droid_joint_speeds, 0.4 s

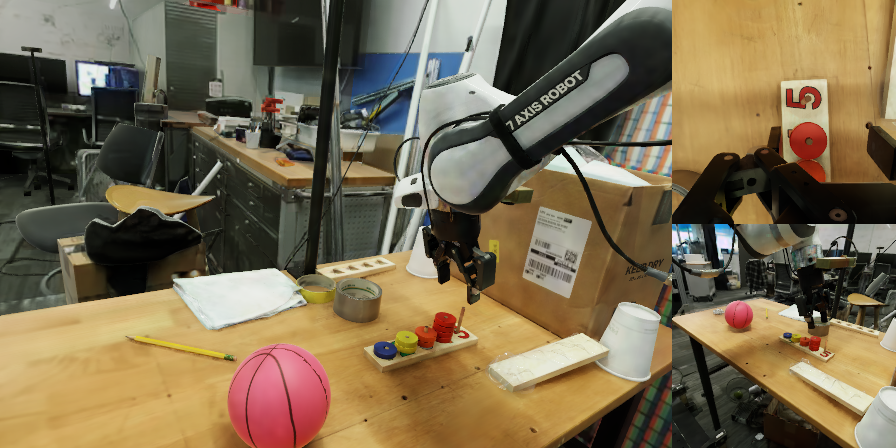R joints -3 8 -3 -121 -24 129 -78, 563 -121 111, 1 -33 -94, -100 5 -3, 63. Camera 143 413 406, 80 -52 -30, -52 -85 10

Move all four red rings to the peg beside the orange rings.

[0.00, 0.00, 0.00, 0.00, -0.01, 0.00, 0.02, 0.24]
